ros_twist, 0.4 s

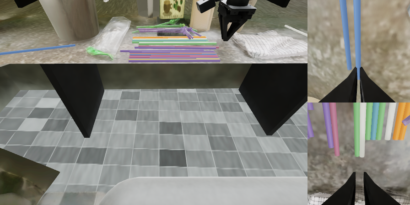R 555 -174 25, -1 0 -100, 100 2 -1, 11. L 451 549 17, 24 6 -97, -94 -25 -24, 3. Base. Camera 63 59 225, 70 0 -72, 0 -100 0

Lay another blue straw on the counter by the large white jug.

right_twist: {linear: {x: 0.002, y: 0.001, z: 0.004}, angular: {x: 0.00, y: -0.01, z: 0.00}}
right_gripper: {position: 0.012}
left_twist: {linear: {x: -0.001, y: 0.000, z: -0.005}, angular: {x: 0.00, y: 0.01, z: 0.00}}
left_gripper: {position: 0.002}
cmd_vel: {linear: {x: 0.000, y: 0.000}, angular: {z: 0.000}}
